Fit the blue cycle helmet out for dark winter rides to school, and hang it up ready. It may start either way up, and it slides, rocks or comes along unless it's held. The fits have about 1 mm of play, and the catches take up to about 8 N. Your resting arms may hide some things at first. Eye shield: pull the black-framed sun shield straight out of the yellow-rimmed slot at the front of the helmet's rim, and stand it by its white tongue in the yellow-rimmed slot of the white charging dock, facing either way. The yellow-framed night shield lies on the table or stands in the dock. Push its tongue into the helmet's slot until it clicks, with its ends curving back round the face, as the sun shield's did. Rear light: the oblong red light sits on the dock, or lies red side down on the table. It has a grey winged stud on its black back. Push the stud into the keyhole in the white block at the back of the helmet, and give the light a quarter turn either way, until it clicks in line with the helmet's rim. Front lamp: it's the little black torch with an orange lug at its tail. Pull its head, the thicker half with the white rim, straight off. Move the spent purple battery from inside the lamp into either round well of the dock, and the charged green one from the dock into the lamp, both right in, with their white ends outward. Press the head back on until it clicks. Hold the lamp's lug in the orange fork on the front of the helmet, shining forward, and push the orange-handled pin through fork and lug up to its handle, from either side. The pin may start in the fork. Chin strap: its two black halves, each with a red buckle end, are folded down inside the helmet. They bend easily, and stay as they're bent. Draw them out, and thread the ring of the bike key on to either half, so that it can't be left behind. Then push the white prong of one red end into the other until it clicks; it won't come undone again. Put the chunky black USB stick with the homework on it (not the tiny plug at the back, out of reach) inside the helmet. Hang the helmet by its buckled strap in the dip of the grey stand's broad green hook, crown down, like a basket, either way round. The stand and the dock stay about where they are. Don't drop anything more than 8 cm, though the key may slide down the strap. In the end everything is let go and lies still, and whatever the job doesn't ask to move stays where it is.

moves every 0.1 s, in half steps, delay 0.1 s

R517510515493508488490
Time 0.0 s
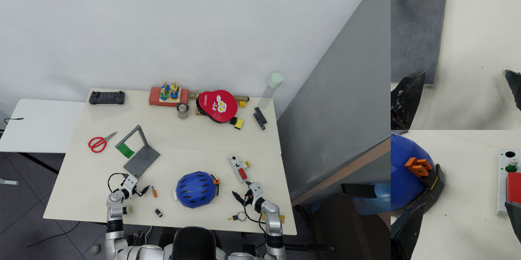C560 R555743312443548567581516557083e577723236 L437759321548559565580501440083e429726245

R534518528487516479490
R544526533482520473473
R544528525482520475477
R537526520485518479489
R525518511491512487500
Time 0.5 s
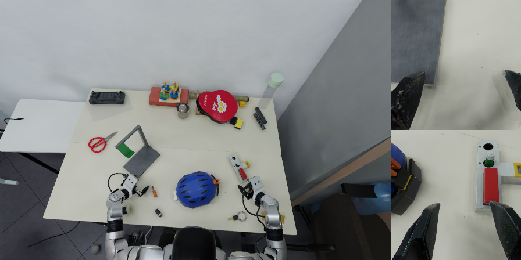C560 R561747318459561568589508546052e578722241 L437759321548559565580501440083e429726245

R521514511493508488490
R521510511493508488490
R521508513493508488495
R521508511493508490500
R519508511495508490500
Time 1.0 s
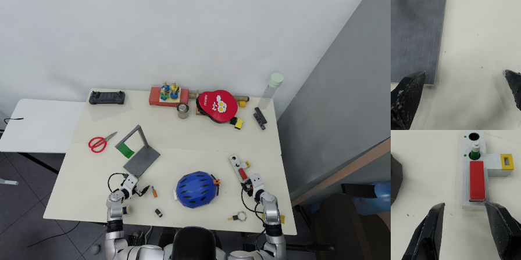C560 R565749320467567567591504541043e578721245 L437759321548559565580501440083e429726245

R519508509495508490500
R519506509495508490500
R512504507496504492500
R508502505
R506500502
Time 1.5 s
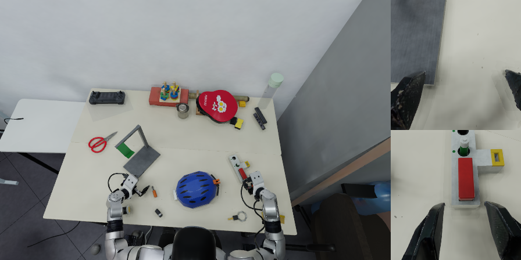C560 R567750322473571565593501538043e577720247 L437759321548559565580501440083e429726245

R506498502
R504496502
R504496502
R502496502
R502496502
hold
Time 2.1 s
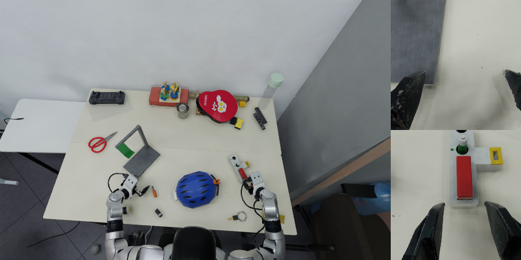C560 R567750322474571565593500537043e577720248 L437759321548559565580501440083e429726245

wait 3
R497510512
R493520520
R491526525
R493526518
R495522514
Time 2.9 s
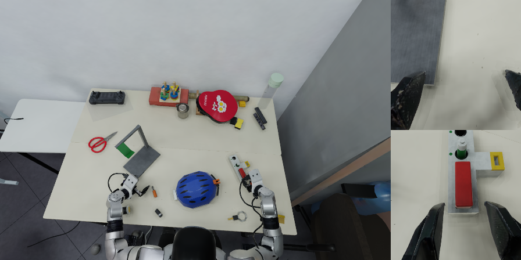C560 R566753325474571566593499537043e576721250 L437759321548559565580501440083e429726245

R496518508
R495516508
R495514510
R493514512
R493514512
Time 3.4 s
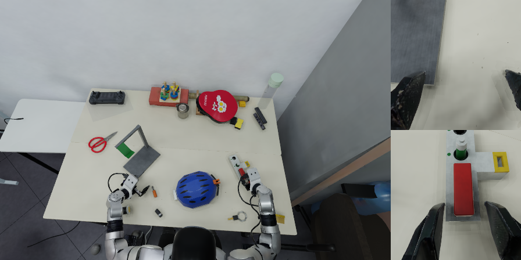C560 R566756328474571566593499537043e575721252 L437759321548559565580501440083e429726245

R494512506
R496508502500502500466
R496504500500500502466
R496502500500500502481
R498502500500500502490
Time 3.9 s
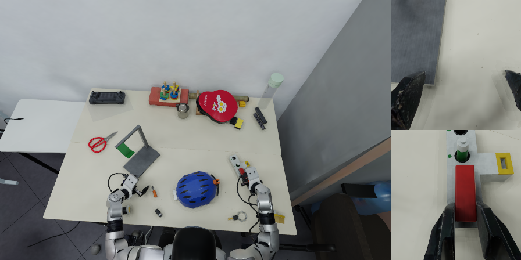C560 R565757329475571566593499537020e574722253 L437759321548559565580501440083e429726245

R498502500500500500490
R498502500500500500490
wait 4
R498480498
R498458498
R482436503511498491490
R466426508525496482490
R468444508521494485490
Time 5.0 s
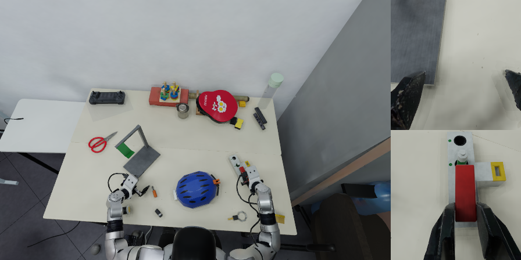C560 R563749329478568570593492537020e574721254 L437759321548559565580501440083e429726245

R466446508521494483490
R463440510525496478490
R466448508523496481490
R466446508523496479490
R465442510526494474490
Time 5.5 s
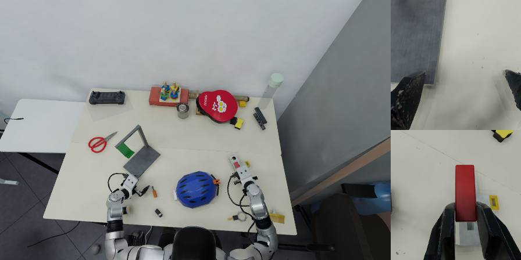C560 R555738331483559579589474538020e573722255 L437759321548559565580501440083e429726245

R467452510521494481490
R467452510523496479490
R461446514525496476490
R467456510521496481490
R465456512523496479490 L525468478499496484500
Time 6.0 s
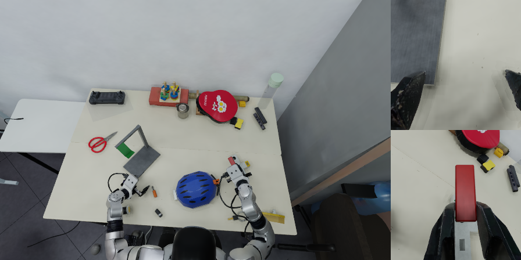C560 R546727334487546588581454536020e570721259 L437759321548559565580501440083e429726244

R457448515526496474490 L547436455498492470500
R451442519528494472490 L564416458500492460500
R459454517526496474490 L561412474502496462500
R467464514523496477490 L551424483502496468500
R465466516523496479490 L549430489498498468494
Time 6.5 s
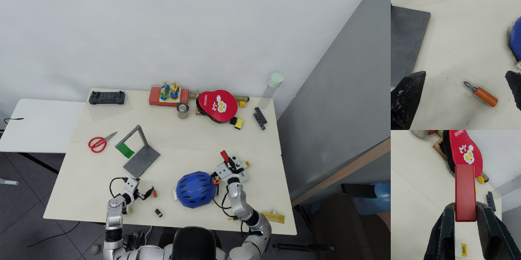C560 R537717337490531595570435528020e567719266 L447745314556548567581483444083e429726240

R463462518525496478490 L550430495498500466494
R465466518525496478490 L548434499496500468500
R469468518523498479490 L547436507496502468493
R469470518525498478490 L547438517496504468494
R469470518525498478490 L545440521494504468500
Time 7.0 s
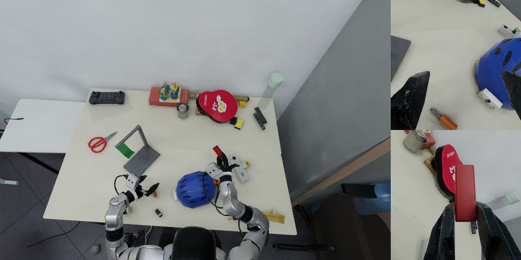C560 R529710340490516598558421519020e565716270 L457729317565533568576466444072e431727246

R471472516525496478490e495478516 L544448525492504468493
R471470516525496480490e493478516 L544450529492506468493
R471474516525496480490 L544452535492508468500e512482557
R481484511515498487490 L529472520493508478500e498482526
R483480511519498485490 L532474524493508478493
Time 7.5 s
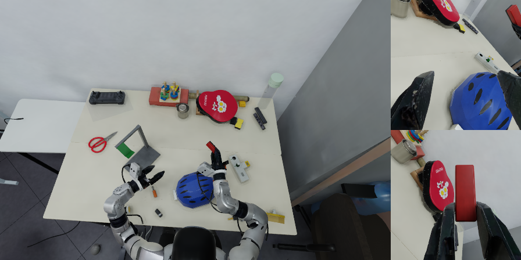C560 R522706343487502599546411508020e563713274 L465717324572521566566449444065e435726260

R479474511523498483490 L538460538496508474493
R473470514527498480490 L545452547496510470500
R473470514527498480490 L545460547492510468493e515474545
R473470516529496478490 L545462549492510466494e515472541
R477474513527496480490 L541464544494510470500
